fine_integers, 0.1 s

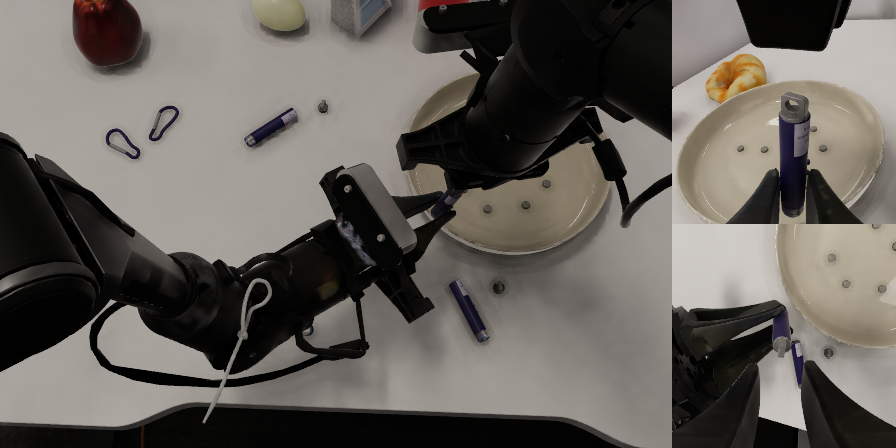R 282 -82 174, 9 16 -98, 28 -95 -13, 21. L 289 -62 88, 61 -73 -31, -79 -58 -19, 12. Camera -9 -8 715, 41 5 -91, 7 -100 -2
28221,-8193,17389,-29628,-4131,-1732,2093,28876,-6168,8845,19422,-11667,15597,1171

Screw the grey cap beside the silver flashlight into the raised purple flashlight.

29170,-8519,17362,-29636,-4152,-1726,2152,28700,-5409,8784,19836,-12273,15105,0
